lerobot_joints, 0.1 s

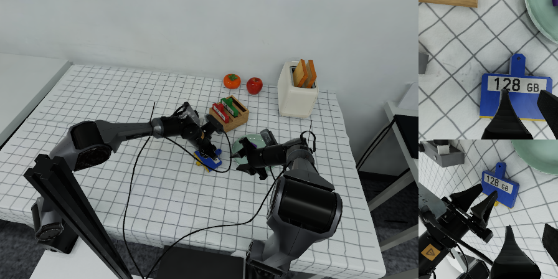R joints -12 86 -43 55 59 -10, 278 -199 115, 23 65 -72, -45 -58 -67, 37. L joints -49 125 -98 3 44 -8, 350 -92 52, 28 -26 -93, -69 -72 0, 38. Camera -158 -172 766, 61 9 -78, 16 -99 1
{"right_j1.pos": -12.1, "right_j2.pos": 85.7, "right_j3.pos": -43.3, "right_j4.pos": 54.8, "right_j5.pos": 58.6, "right_j6.pos": -9.7, "right_grip.pos": 37, "left_j1.pos": -48.6, "left_j2.pos": 125.1, "left_j3.pos": -98.2, "left_j4.pos": 3.1, "left_j5.pos": 44.0, "left_j6.pos": -7.7, "left_grip.pos": 38}

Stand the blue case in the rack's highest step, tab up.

{"right_j1.pos": -16.6, "right_j2.pos": 83.8, "right_j3.pos": -40.8, "right_j4.pos": 60.6, "right_j5.pos": 63.8, "right_j6.pos": -18.7, "right_grip.pos": 38, "left_j1.pos": -48.3, "left_j2.pos": 130.3, "left_j3.pos": -107.3, "left_j4.pos": 2.4, "left_j5.pos": 48.6, "left_j6.pos": -6.7, "left_grip.pos": 38}
